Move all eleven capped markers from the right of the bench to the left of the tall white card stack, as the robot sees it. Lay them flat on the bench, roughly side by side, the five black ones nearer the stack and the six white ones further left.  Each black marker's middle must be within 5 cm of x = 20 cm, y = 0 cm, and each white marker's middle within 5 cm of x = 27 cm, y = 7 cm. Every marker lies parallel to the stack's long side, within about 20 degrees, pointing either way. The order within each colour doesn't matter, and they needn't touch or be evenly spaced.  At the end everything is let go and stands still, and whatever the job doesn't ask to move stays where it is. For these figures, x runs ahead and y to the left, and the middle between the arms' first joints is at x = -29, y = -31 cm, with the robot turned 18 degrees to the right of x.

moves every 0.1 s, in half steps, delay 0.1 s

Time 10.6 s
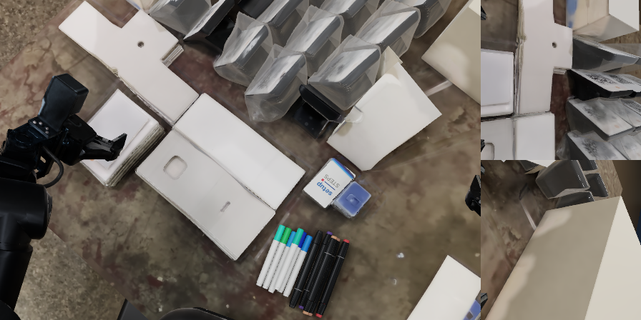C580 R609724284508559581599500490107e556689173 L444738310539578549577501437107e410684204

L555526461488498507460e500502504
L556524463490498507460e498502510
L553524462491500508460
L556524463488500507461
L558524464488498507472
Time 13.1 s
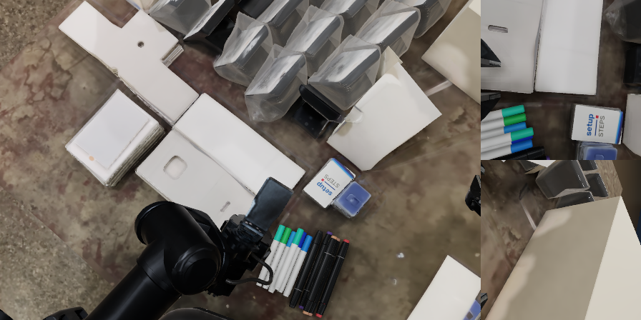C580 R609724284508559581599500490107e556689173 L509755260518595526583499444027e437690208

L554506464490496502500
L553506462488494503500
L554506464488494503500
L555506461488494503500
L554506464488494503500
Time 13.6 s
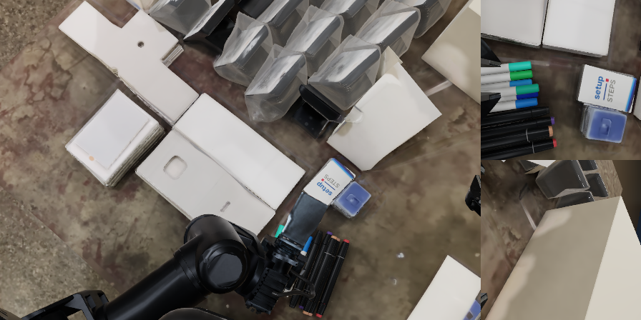C580 R609724284508559581599500490107e556689173 L523756250515597516586495450027e441691216

L554504464488494503500e522500556
L532502479493498503500e510500548
L524504485496500502500
L529506481494496502500
L535502474492496501500e520496535
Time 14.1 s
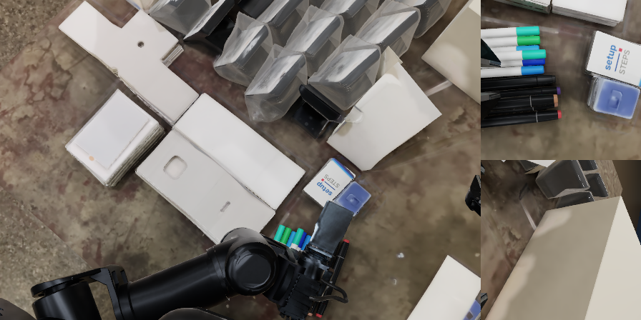C580 R609724284508559581599500490107e556689173 L533757242513599507589491455027e446691225

L519500489
L513502494498500501500
L513504490496498502500
L517502488496498502500e511496526
L514502492498498501500
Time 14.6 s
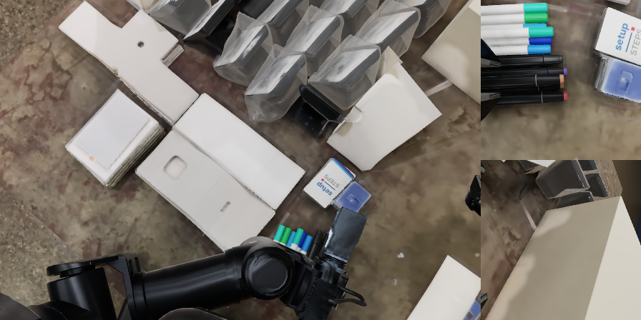C580 R609724284508559581599500490107e556689173 L537757239513599504590490457027e449691230

L509502496
L508502494498498501500
L512500493e507496525
L510502493498500501500e507494527
L506502498
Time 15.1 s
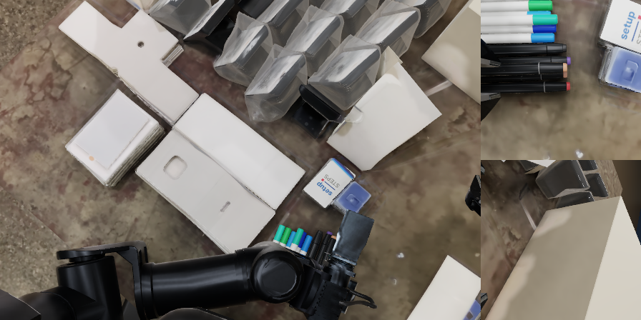C580 R609724284508559581599500490107e556689173 L540758237513599502590489458027e450690234

hold
hold
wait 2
L493512509498496505500
L488522518496492511500
L486524523498492512500
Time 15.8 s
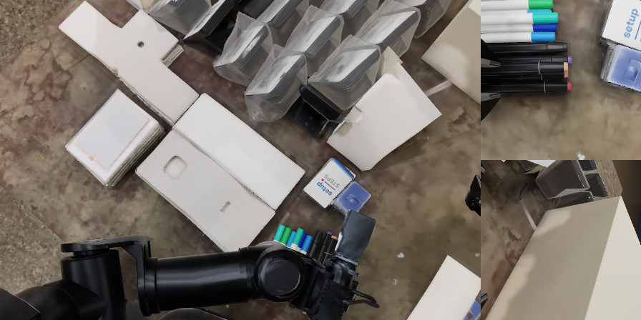C580 R609724284508559581599500490107e556689173 L539760238509600500592492461027e452689236

L494512516501496506500
L500512504
L500516500e502494525
L498514501e501494528
L496512506
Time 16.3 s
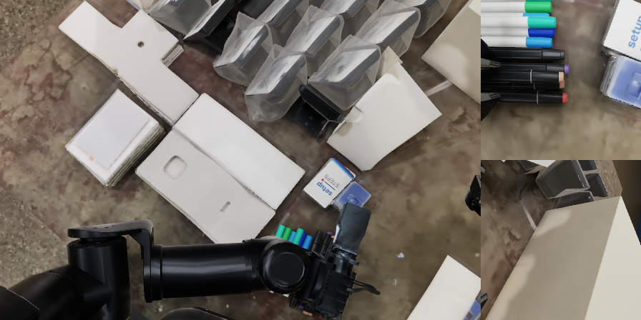C580 R609724284508559581599500490107e556689173 L538764240506600500593494463027e453688240

L497512503
L498514501
L501514502
L501512502e504494520
L500508500e502492525
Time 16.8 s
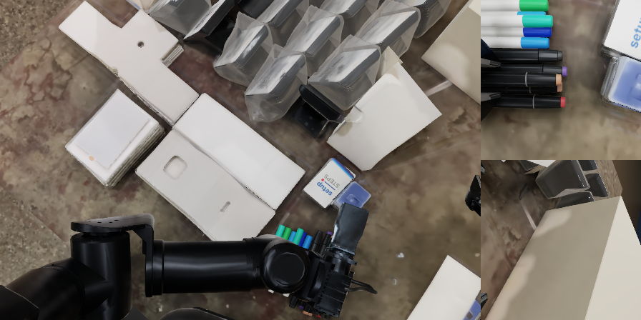C580 R609724284508559581599500490107e556689173 L538767239506600500593494463027e454687242

L496504506
L497502503
hold
hold
L498502501500500500482
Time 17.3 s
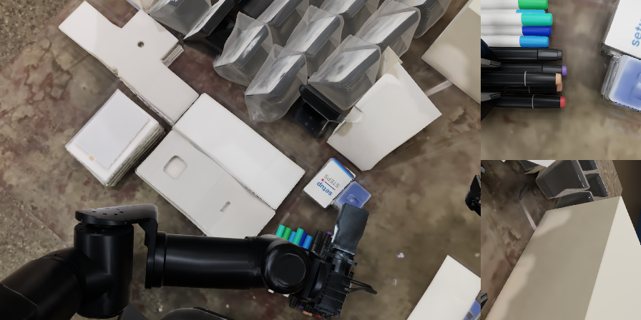C580 R609724284508559581599500490107e556689173 L538767240506600501592495462027e454687245

L498502501500500500482
L498502501500500500487
L500500500500500500495
L498500501500500500495
L498500501500500500495
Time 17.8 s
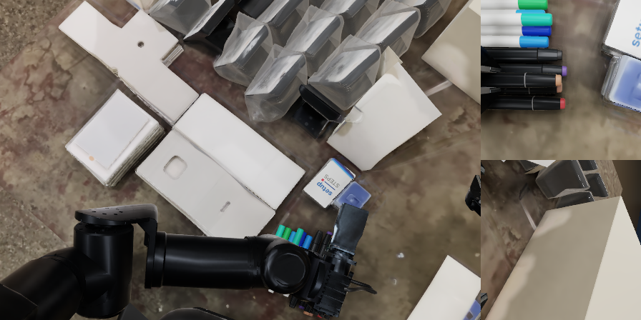C580 R609724284508559581599500490107e556689173 L538767240506600501593495462015e454687245

L502500499500500500504
L507500497
L509500496
L509500496
L506496498500500500490e507494517
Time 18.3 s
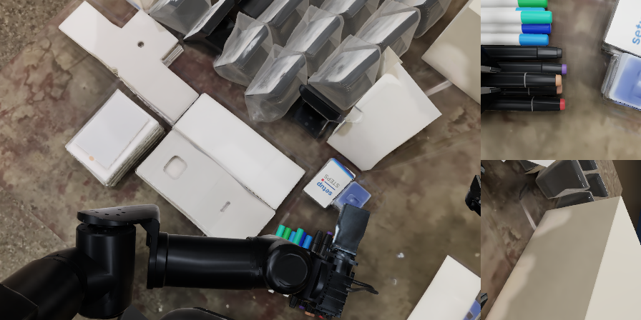C580 R609724284508559581599500490107e556689173 L539767239506600500593495463015e455686246

L504490498e502492521
L502466504
L503444501
L506460499
L505484502
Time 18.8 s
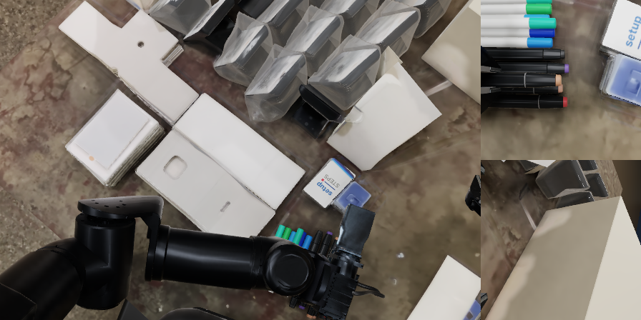C580 R609724284508559581599500490107e556689173 L539760239506600501592495462015e454686248

hold
hold
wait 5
L475496517504506498490
L452492536510510498490
L448494540511510500490
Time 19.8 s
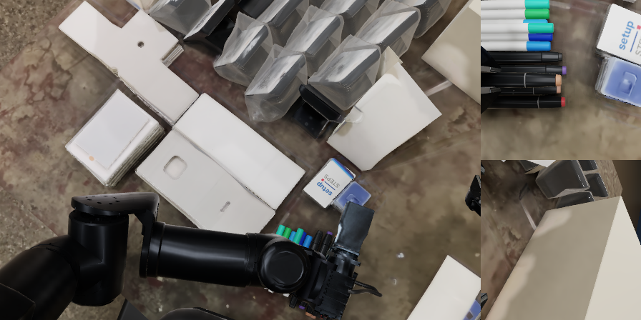C580 R609724284508559581599500490107e556689173 L535759243507600503591495460015e449685251

L450492535510512498490
L444492537510514498490
L448494536508512499490e449484539
L451492537510512498490e451480539
L446490541512512497490
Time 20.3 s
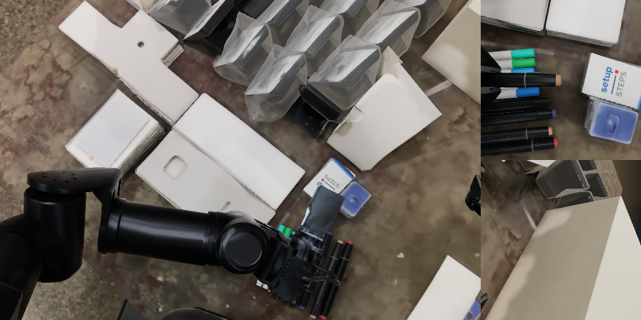C580 R609724284508559581599500490107e556689173 L522757252509599511587497451015e436683258

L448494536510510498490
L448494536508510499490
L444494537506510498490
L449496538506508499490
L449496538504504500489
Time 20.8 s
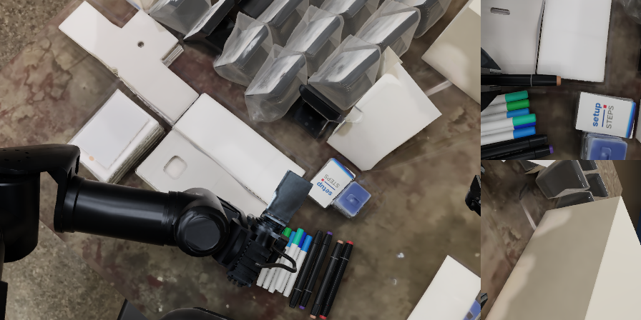C580 R609724284508559581599500490107e556689173 L508755262512598517583499444001e422677264

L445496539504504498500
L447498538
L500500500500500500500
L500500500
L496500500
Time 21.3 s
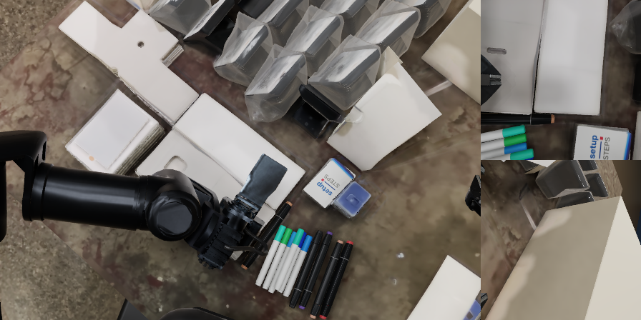C580 R609724284508559581599500490107e556689173 L503754266514598517582498443000e416674266

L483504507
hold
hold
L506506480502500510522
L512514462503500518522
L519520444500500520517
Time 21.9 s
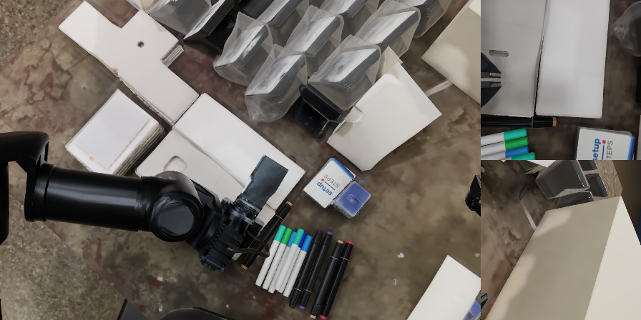C580 R609724284508559581599500490107e556689173 L502756265506598519582506443017e418676265

L516522445501498522500
L509514466501498513500
L508512468500500511500
L503514472502500514500
L510514463499500513500
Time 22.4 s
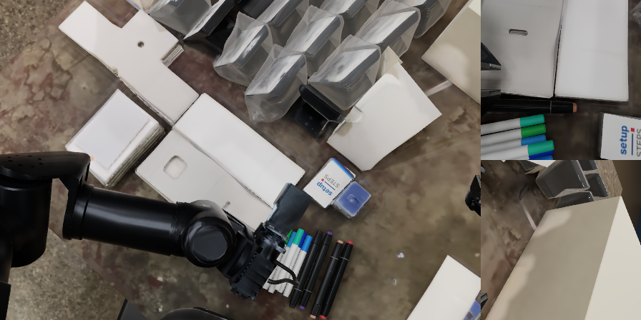C580 R609724284508559581599500490107e556689173 L505759255492597521581519444021e430681262

L503510477500500509500
L503508481501500506500e523496508
L502508484501500508500e524494511
L503506488501502508500
L504506489501500506500
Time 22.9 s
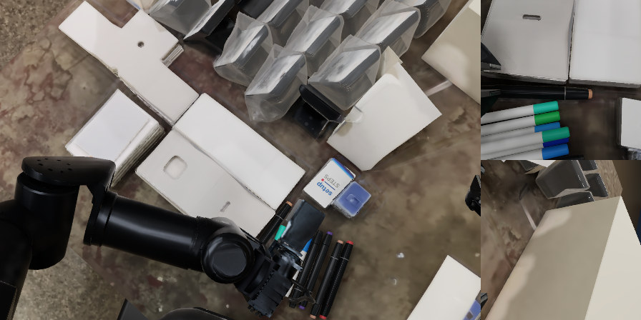C580 R609724284508559581599500490107e556689173 L506761251486597521580524444021e436681262

L502506488502500506500
L502506488502500506500
L501504493502500506500
L502504495
hold
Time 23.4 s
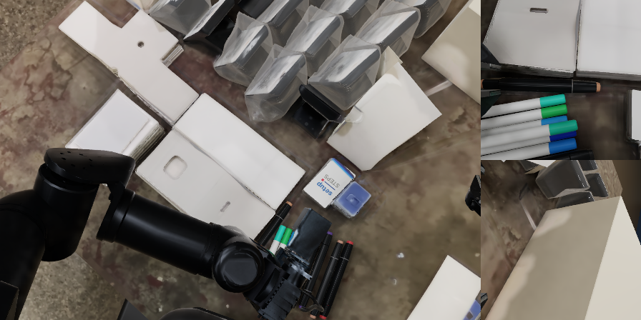C580 R609724284508559581599500490107e556689173 L507762248482596521579527445021e441680264

Le510494509
Le508494509
hold
hold
hold
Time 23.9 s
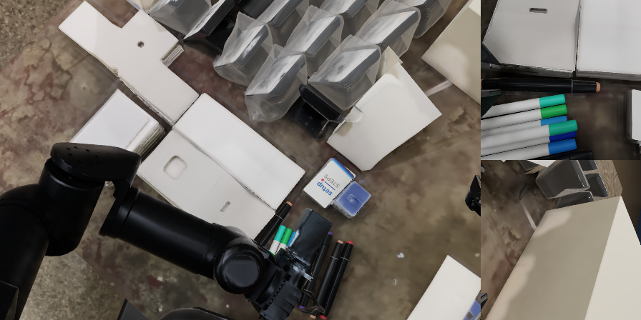C580 R609724284508559581599500490107e556689173 L507762248482596521579527445021e443679265

hold
L499516503497502503500
L499528503494502507500
L497526508496500506500
L498522505
L497520503e512492508
L496514502e512490512
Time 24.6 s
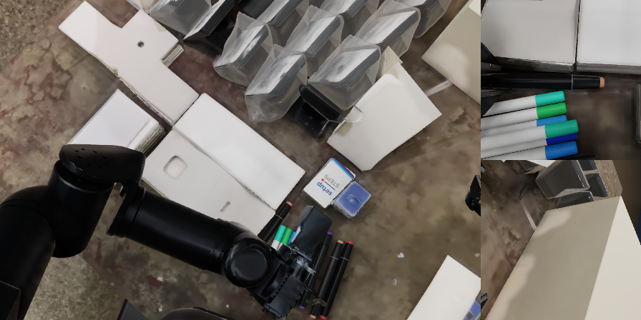C580 R609724284508559581599500490107e556689173 L506768248479596518578527444021e445679265

L498510505
L500510504502498499500
L501512502
L500510500497496499500
L501508497496494495500
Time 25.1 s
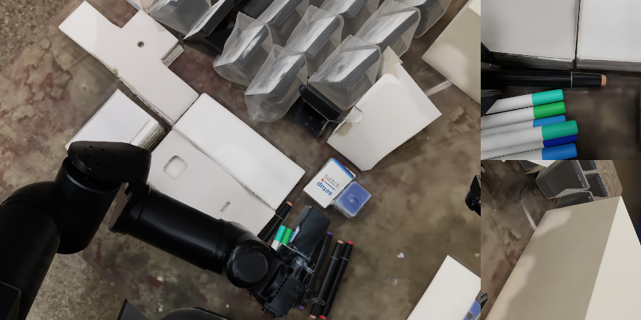C580 R609724284508559581599500490107e556689173 L507770249480596518579527445021e446678265

L503506497494494492500
L501506497494494492500e492492512
L500504500497496497500e498492512
L498500505
hold
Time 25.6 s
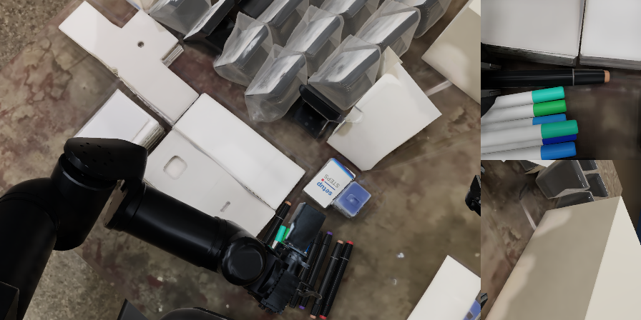C580 R609724284508559581599500490107e556689173 L507771248484598514582521447021e445678266

hold
L499500503500500500488
L498500501500500500488
L498500501500500500491
L498500501500500500492
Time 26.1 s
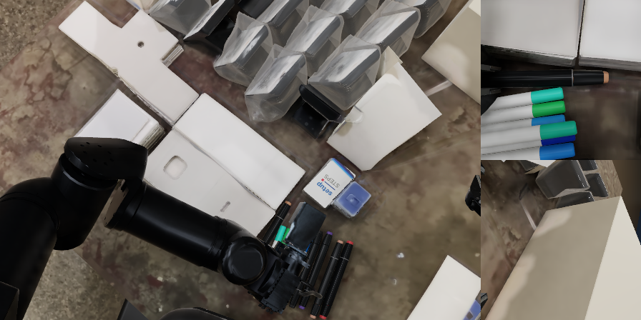C580 R609724284508559581599500490107e556689173 L507771248484598514582521447017e445677267

L498502501500500500493
L500502500
L500478500500500500483
L500456500
L505442502
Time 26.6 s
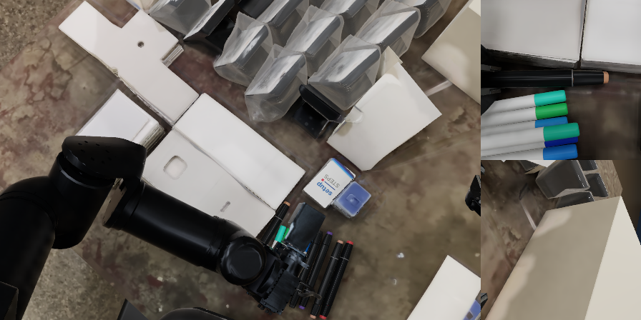C580 R609724284508559581599500490107e556689173 L507767248483598514582522447017e444677267

L506440504
L505464502
L505488502
hold
hold
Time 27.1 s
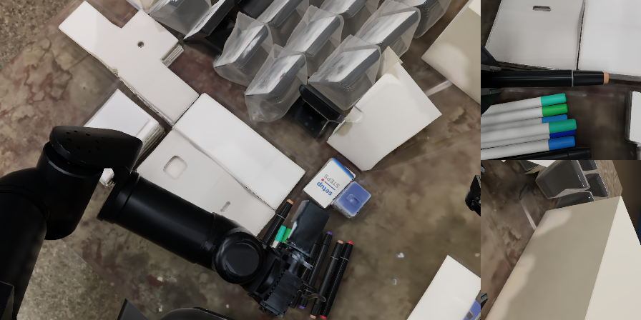C580 R609724284508559581599500490107e556689173 L507760249485598514582520446017e437674271

L481494517502502490490
L459488531503504481490
L443486540504504479490
L446484536504504479490
L445486535503504481490
L444488537502504484490
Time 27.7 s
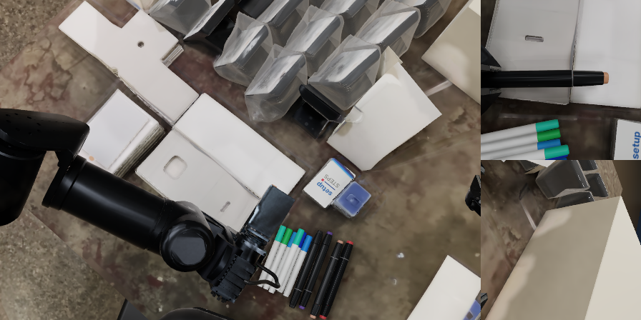C580 R609724284508559581599500490107e556689173 L496757257503598517583507444017e422668274

L444490537502504488490
L444492537502504490490
L444494537501502493490
L441496539502502495490
L445498539
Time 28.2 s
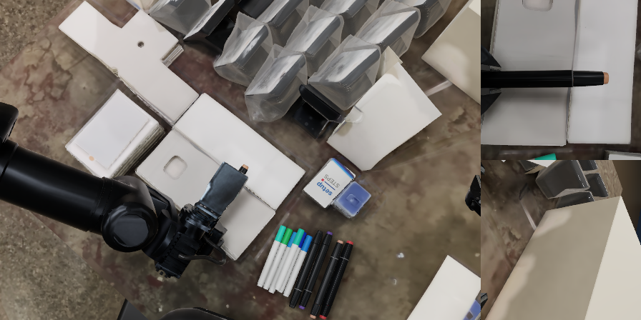C580 R609724284508559581599500490107e556689173 L481755268513597519581500442017e404658275

L443500535
L444498537
L444496537
L443494540499502503490
L445494539499504503490
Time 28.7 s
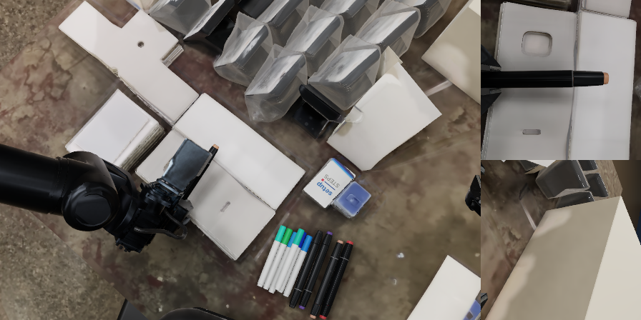C580 R609724284508559581599500490107e556689173 L468754276513598518581500441017e393649274

L446492541499504503490
L444490542499504503490
L444488542497506503490
L444488542497506503490e471474484
L446490545498504501490e473478483
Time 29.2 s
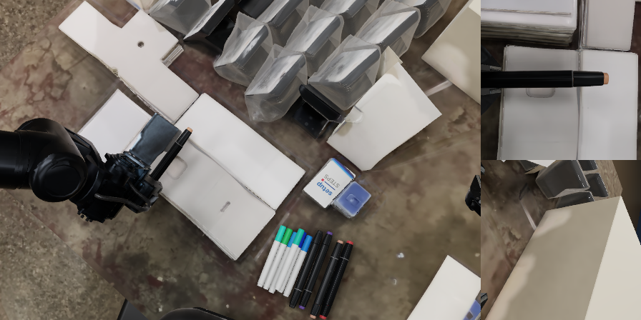C580 R609724284508559581599500490107e556689173 L455751286512598514577499436017e386642272

L444492542496502502490
L441494541494502502490
L446492545496502500490
L444494546494502501490
L445496544494502501490
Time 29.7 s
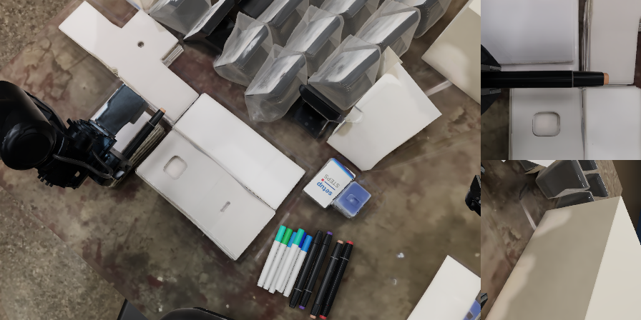C580 R609724284508559581599500490107e556689173 L442750294513599508575495435017e382637270

L446498547494500501490
L445498544491500500490
L443498544491500500490
L443498544492500501490
L443500544491500500490
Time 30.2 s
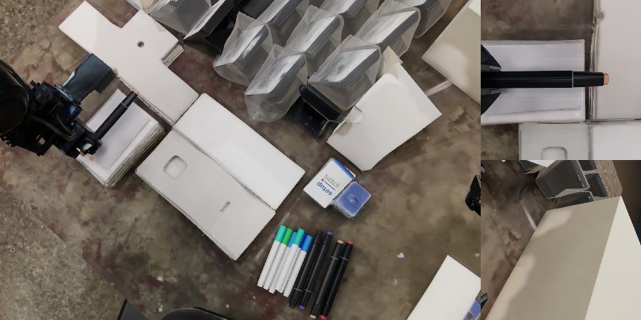C580 R609724284508559581599500490107e556689173 L429750303514599499575489434017e382634271

L447500545491500500490
L448512540492498501490
L452524536493498499490e517522510
L464544522494500501490e522534510
L478556510
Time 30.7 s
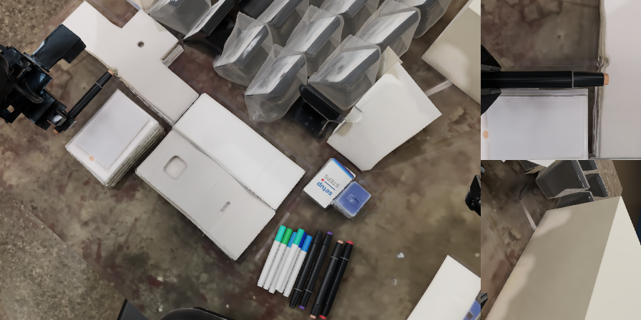C580 R609724284508559581599500490107e556689173 L416754313515599493575484435017e385636273

L494542501
L495536498
L497538497
L499538494
L498532494
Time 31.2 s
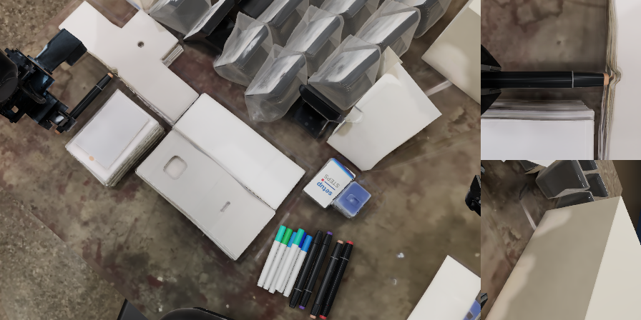C580 R609724284508559581599500490107e556689173 L416763314515599492575484435017e389642275

L498518494
L498516494
L498516496
L500518496
L498516496
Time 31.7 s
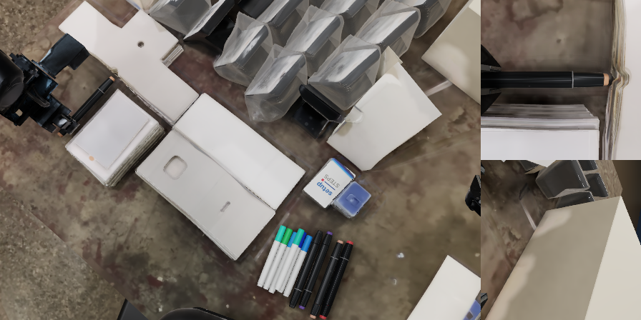C580 R609724284508559581599500490107e556689173 L416767314515599492575484435017e392645275

L498514496
L498514496
L498514496
L498510496
L498506496
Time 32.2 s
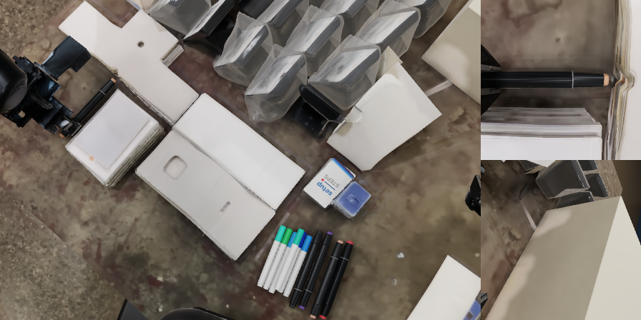C580 R609724284508559581599500490107e556689173 L416770314515599492575484436017e393647276

L500504496
L500504496
hold
hold
L499500503499500498514
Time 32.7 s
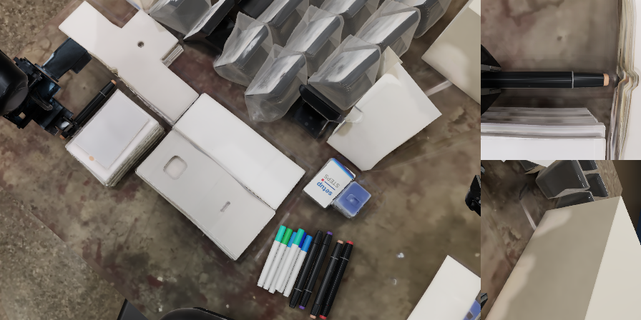C580 R609724284508559581599500490107e556689173 L416770313515599492575483435017e393647276

L497500503499500498507
L494498502500500500505
L498496501
L500486500
L501478502
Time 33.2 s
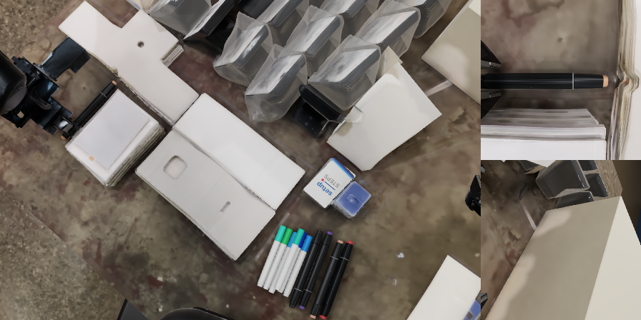C580 R609724284508559581599500490107e556689173 L415770313515598491574483435024e392646275

L499460503
L502448504
L501446508504498500500
L503450507509500500500
L502450504510500502500
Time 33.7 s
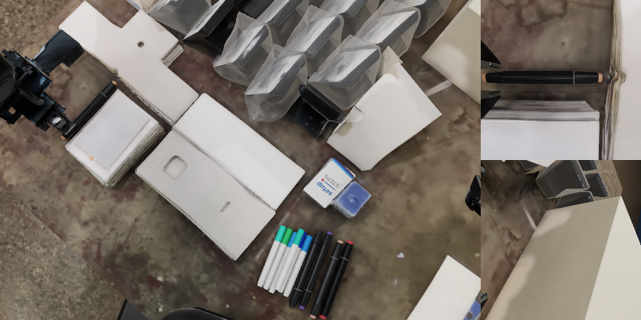C580 R609724284508559581599500490107e556689173 L415758313514599494575486435024e387640273

L503450503509498500500
L504468505
L502488504
hold
hold
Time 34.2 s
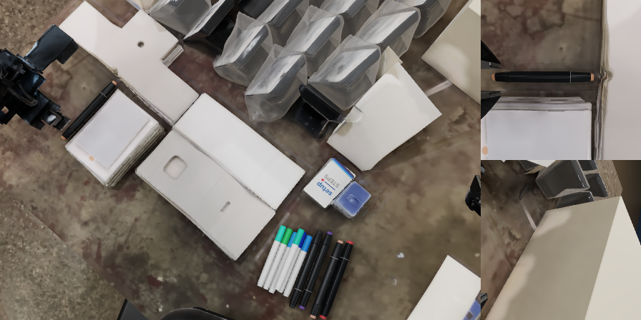C580 R609724284508559581599500490107e556689173 L415753314514599497575488435024e383636271

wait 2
L525498487503500501500
L547498473507500501500
L561500460506502499500
L559500459506500499500
L559500461506500499517
L559500461506500499517
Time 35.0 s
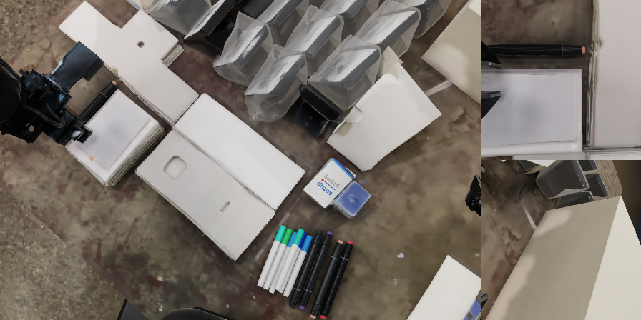C580 R609724284508559581599500490107e556689173 L428753306512599505576494435028e382637270

L559502461504500500512
L561502460504502500500
L561502460506502499500
L561502460506500499500
L560504458504498498500
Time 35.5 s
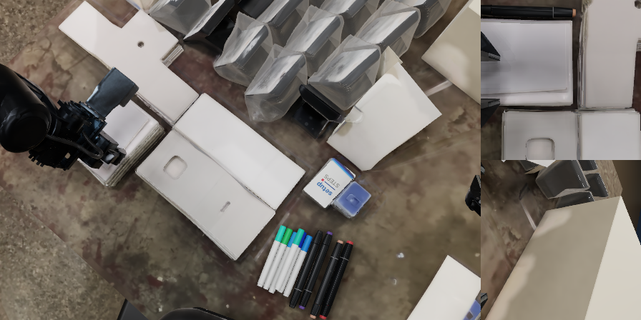C580 R609724284508559581599500490107e556689173 L444753297511599511576499435040e384641270

L562506458504498498500e511534495
L560508458504498498500e513536494
L563508455503496497500
L560510457503494497500
L560510458501494497500
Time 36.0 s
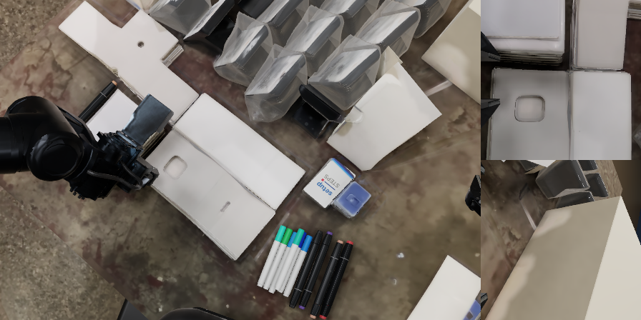C580 R609724284508559581599500490107e556689173 L459754288511598516579501439040e389648270

L558512457501496497500
L560512458501496497500
L559510455501496497500
L559508455
L559508455
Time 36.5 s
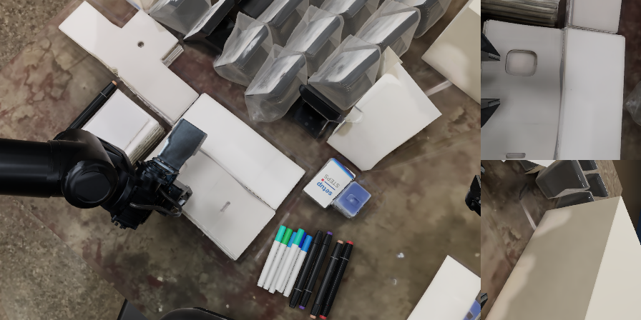C580 R609724284508559581599500490107e556689173 L472756280512597519581501441040e395656270

L560506457499498498500e534544488
L559506459e533544486
L559504459
L559502461
L559502461
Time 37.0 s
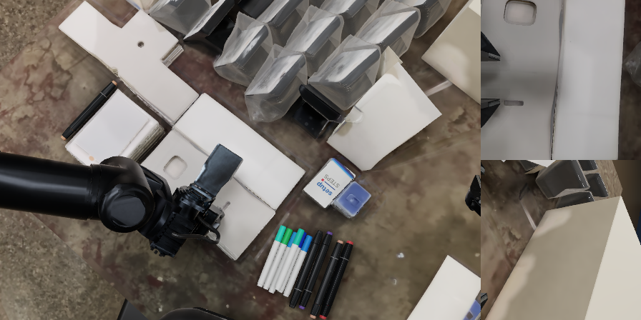C580 R609724284508559581599500490107e556689173 L487756271512597519581501442040e405666269

L559502459
L559504459
L559504459
L557504460497498499500
L556506458495498498500e546534476
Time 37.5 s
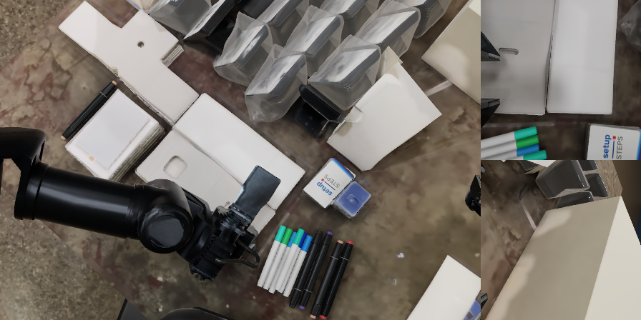C580 R609724284508559581599500490107e556689173 L502756262513597519582500442040e416674267

L556506458495496498500e546534471
L559506459495494498500
L559506461495494498500
L558508462495494498500
L558508462493492499500
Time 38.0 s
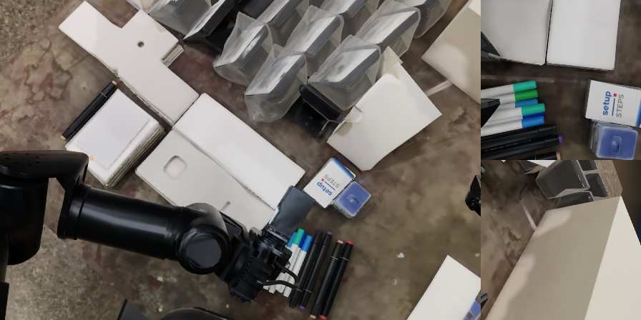C580 R609724284508559581599500490107e556689173 L517758252514598515584496446040e430681261

L557508460492490497500
L559508461494490496500
L558510462494492496500
L558508462492492497500
L534506477495494498500
